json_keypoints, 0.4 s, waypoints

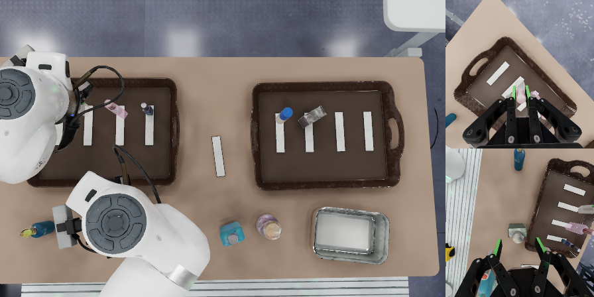R 400 196 144, -7 25 -97, 97 26 0, 84. L 645 346 98, 19 19 -96, 70 -71 0, 25. Camera 465 13 854, 10 -3 -99, 0 -100 3
{"right": {"points": [407.9, 166.2, 259.5, 349.3, 183.0, 143.7, 450.1, 209.7, 143.5]}, "left": {"points": [622.7, 323.5, 213.9, 661.0, 329.7, 98.1, 629.3, 361.9, 98.1]}}

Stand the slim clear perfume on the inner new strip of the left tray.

{"right": {"points": [407.9, 166.0, 259.5, 349.5, 182.9, 143.8, 450.0, 209.5, 143.6]}, "left": {"points": [623.5, 328.2, 204.8, 653.4, 343.2, 89.1, 639.1, 357.7, 89.1]}}
